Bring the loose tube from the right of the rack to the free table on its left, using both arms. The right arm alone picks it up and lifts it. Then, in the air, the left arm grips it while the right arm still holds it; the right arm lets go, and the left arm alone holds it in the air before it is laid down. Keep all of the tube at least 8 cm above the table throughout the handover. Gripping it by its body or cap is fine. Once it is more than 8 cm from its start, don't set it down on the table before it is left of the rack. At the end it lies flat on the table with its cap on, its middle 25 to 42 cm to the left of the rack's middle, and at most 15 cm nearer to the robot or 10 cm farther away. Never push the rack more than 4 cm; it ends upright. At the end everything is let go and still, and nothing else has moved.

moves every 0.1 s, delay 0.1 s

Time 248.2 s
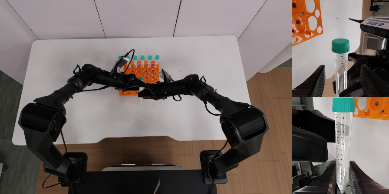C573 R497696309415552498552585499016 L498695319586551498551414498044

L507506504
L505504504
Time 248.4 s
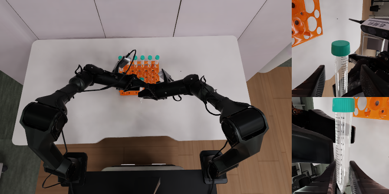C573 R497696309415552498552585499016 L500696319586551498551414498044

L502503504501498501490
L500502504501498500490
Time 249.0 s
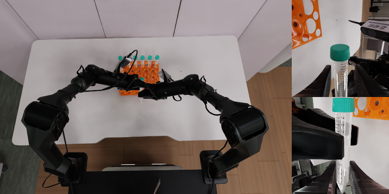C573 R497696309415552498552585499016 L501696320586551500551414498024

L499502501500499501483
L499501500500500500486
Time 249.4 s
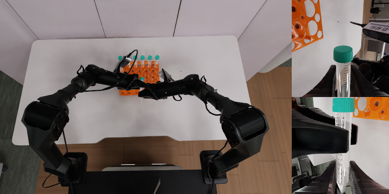C573 R497696310415552498552585499016 L500696321586551500551414498016

L500500499500500500492
hold
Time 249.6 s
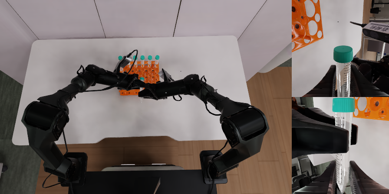C573 R497696310415552498552585499016 L500696321586551500551414498016

hold
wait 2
R499501500500500500531
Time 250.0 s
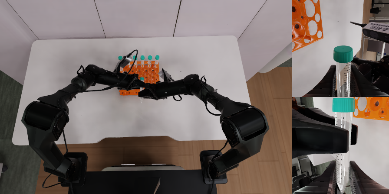C573 R497696310415552498552585499016 L500696321586551500551414498016

R499501500500500500531
R499501500500500500522
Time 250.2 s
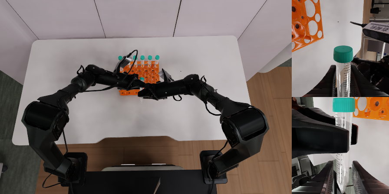C573 R497696309415552498552585499043 L500697321586552500552414498016

hold
hold
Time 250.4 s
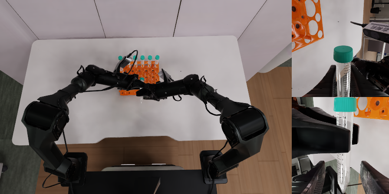C573 R497696309415552498552585499045 L500697321586552500552414498016

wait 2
R507497500 L491499501
R513494500 L483498501
R524491500 L466497502500500502490
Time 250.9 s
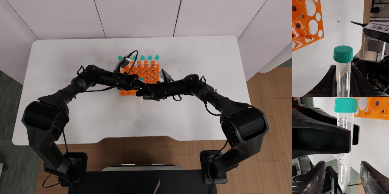C573 R497696309415552498552585499045 L499697320586552500552414498016

R532488499500501498500 L452496504501500505490
R542488498502502491500 L437499506501500513490
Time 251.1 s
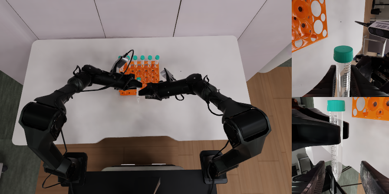C573 R502694310415552499552585499045 L493696321585553502553415498016

R548490497503504485500 L429502507501500521490
R550494496504505482500 L424506508500499527490
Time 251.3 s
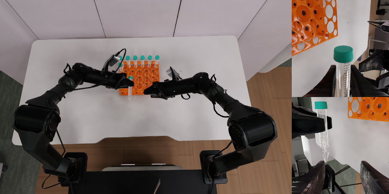C573 R509692310418558501558582501045 L482697322579561502561421498016

R551497497504506481500 L422506512501499529490
R546501499503506483500 L421509515501499529490
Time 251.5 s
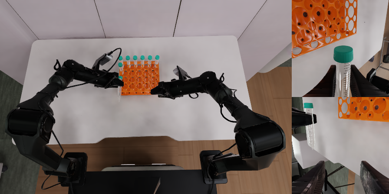C573 R518690310426567505567574502045 L467699324566575502575434498016

R541502501503506484500 L421512516501498529490
R533503501503505488500 L421516517501498529490
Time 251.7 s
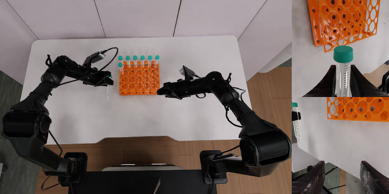C573 R523690310430571507571570501045 L457700325557582503582443498016

R526502501502504490500 L422520517501497530490
R517502501502503494500 L424527518501497530490
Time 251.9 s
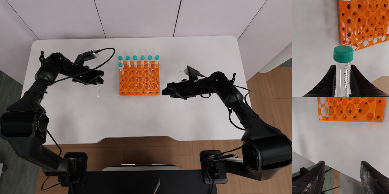C573 R527691310434575509575566501045 L446702327543590504590457497016

R510501502501503497500 L425534518500496530490
R506499502501502498500 L429543519501496530490
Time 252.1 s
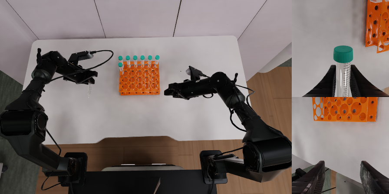C573 R528691309436576509576565501045 L435707328528596503596472498016

R505499502 L433548521502496530490
R505499502 L447550518503497523490
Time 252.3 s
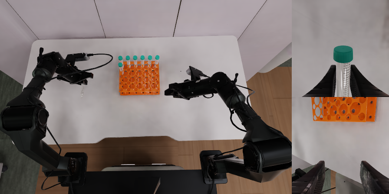C573 R528691309436576509577564501045 L424714331513599503599487499016

R504499503 L459550513502497515490
R503499502 L474542507501498507490
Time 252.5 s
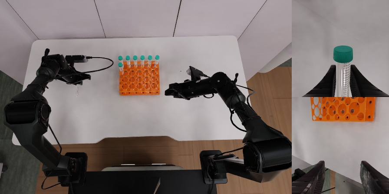C573 R529691309436576509577564501045 L418722333503600504600497499016

R502499502 L482534504500498503490
L489520502
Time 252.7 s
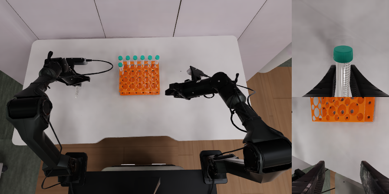C573 R529691310436577510577564501045 L416728333501600504600499500016

L492511502
L493506501
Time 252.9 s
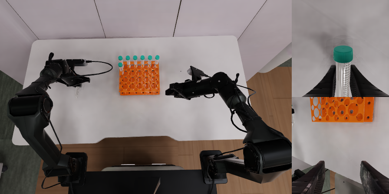C573 R529691310437577510577564500045 L415729333501600504600499501016

L493504501
L494504500
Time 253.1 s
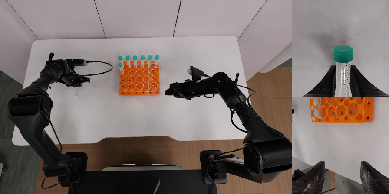C573 R529691310437577510577564500045 L415730333501600504600499501016

L494504500
L495504500
L496503500
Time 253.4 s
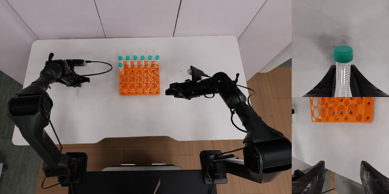C573 R529691310437577510577564500045 L414730333501600504600499501016

L498501500
hold
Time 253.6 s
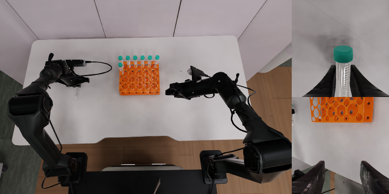C573 R529691310437577510577564500045 L414731333500600504600500501016

hold
L500502500
L500504500
L500506500
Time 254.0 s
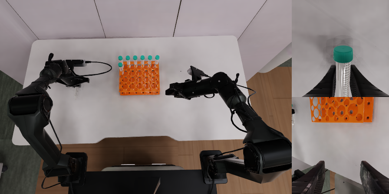C573 R529691310437577510577564500045 L414731334500600504600500501016

L500507500
L500508500
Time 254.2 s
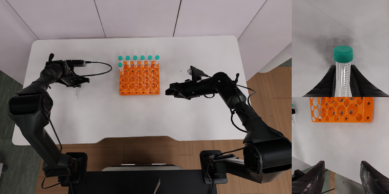C573 R529691310437577510577564500045 L414732334500600504600500501016

L500508499
L500507499
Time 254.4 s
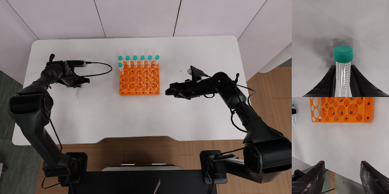C573 R529691310437577510577564500045 L414733334500600504600500501016

L500507499
L500507500
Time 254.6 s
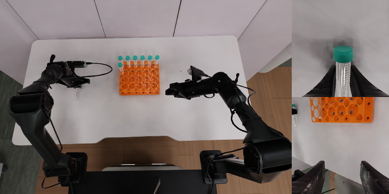C573 R529691310437577510577564501045 L414734333500600504600500501016

L500500500
hold
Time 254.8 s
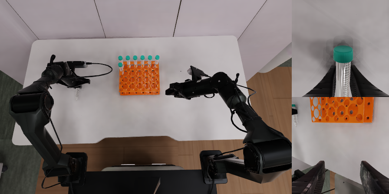C573 R529691310437577510577564501045 L414734333500600504600500501016

L500500500
hold
L500500500500500500526
L500500500500500500526
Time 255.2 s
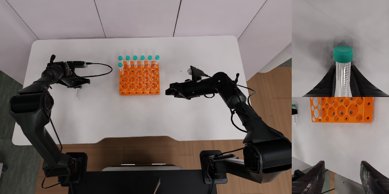C573 R529691310437577510577564501045 L414734333500600504600500501022

L500500500500500500519
hold
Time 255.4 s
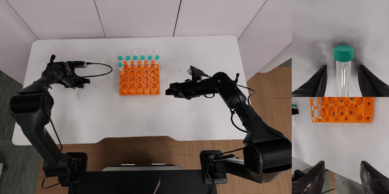C573 R529691310437577510577564501045 L414734333500600504600500501041

hold
hold
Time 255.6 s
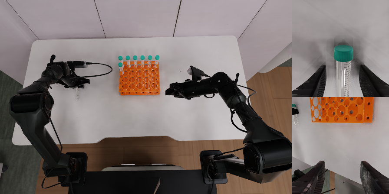C573 R529691310437577510577564501045 L414734333500600504600500501041

hold
L500488499
L500476499
L500461497500500500506
L500448497500500500506
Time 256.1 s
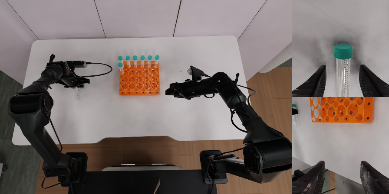C573 R529691310437577510577564501045 L414731333500600503600500501044

L500446498501500500506
L500449497
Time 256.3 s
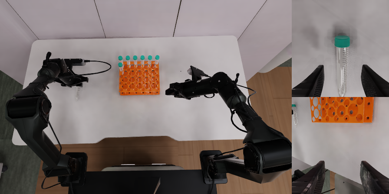C573 R529691310437577510577564501045 L414723332500600504600500501048

L499458495501500500505
L500466495
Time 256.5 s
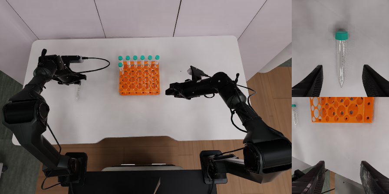C573 R529691310437577510577564501045 L414716332500600504600500501051

L500477497
L500484500
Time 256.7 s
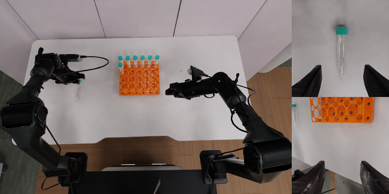C573 R529691310437577510577564501045 L414713331501600503600499501053

L500489501
L500490502
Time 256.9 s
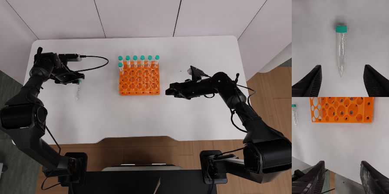C573 R529691310437577510577564501045 L414713330501600503600499501053

L500490502
L500490502
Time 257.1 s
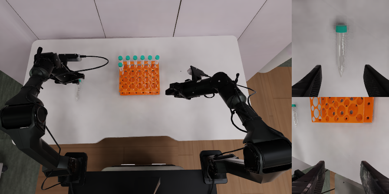C573 R529691310437577510577564501045 L414713331501600503600499501053

L500492502
L500495501
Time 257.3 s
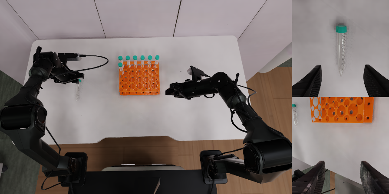C573 R529691310437577510577564501045 L414711331500600504600500501053

L500498500
hold
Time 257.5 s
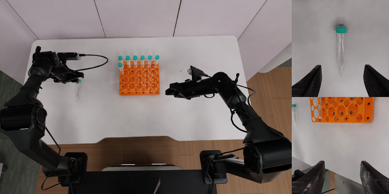C573 R529691310437577510577564501045 L414711331500600504600500501053

hold
hold
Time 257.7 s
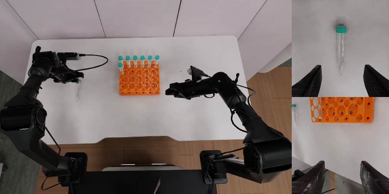C573 R529691310437577510577564501045 L414711331500600504600500501053

hold
hold
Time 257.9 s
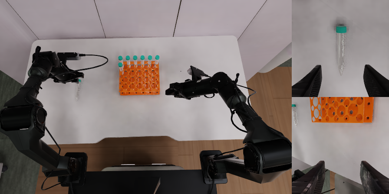C573 R529691310437577510577564501045 L414711331500600504600500501053

hold
hold
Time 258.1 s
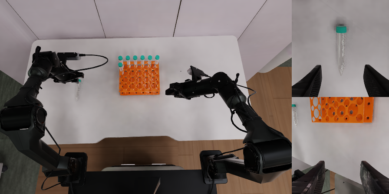C573 R529691310437577510577564501045 L414711331500600504600500501053

hold
hold
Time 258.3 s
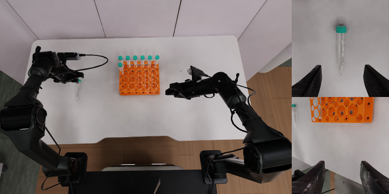C573 R529691310437577510577564501045 L414711331500600504600500501053

hold
hold
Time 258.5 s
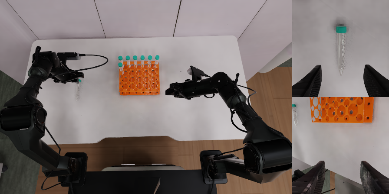C573 R529691310437577510577564501045 L414711331500600504600500501053

hold
hold
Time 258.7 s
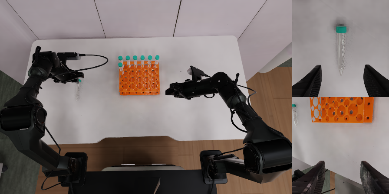C573 R529691310437577510577564501045 L414711331500600504600500501053

done
